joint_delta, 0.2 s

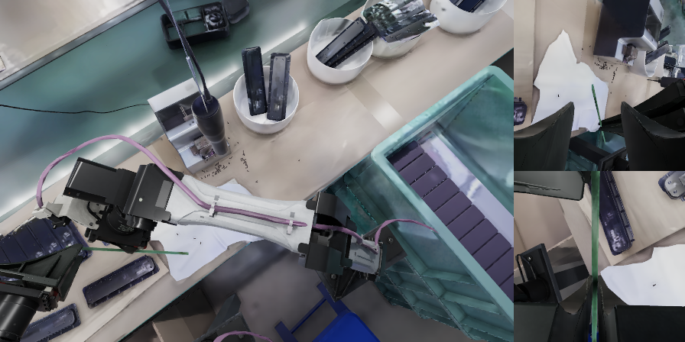R joints 47 125 122 -52 -33 0, 281 221 189, -8 73 -68, 82 -34 -45, 4. L joints 42 86 71 -50 57 -8, 313 304 221, 73 -47 -49, 18 -56 81, 46. Camera 153 0 759, 23 -13 -96, -50 -87 0

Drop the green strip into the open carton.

R500500500500500500496 L476487464548474427499
